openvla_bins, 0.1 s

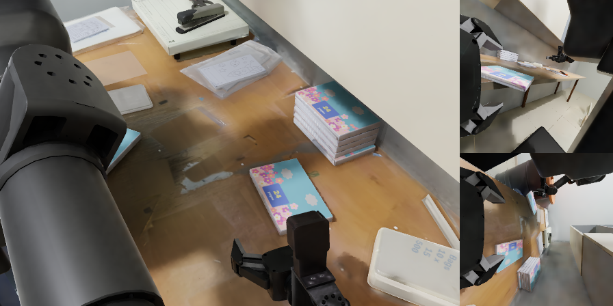R 60 125 738, -30 -43 85, 95 -21 23, 106. L -381 -27 1044, 88 45 -17, -32 80 51, 107. Camera 727, 0 -73 -68

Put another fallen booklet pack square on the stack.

128 128 128 128 128 128 254 128 131 130 133 133 128 254
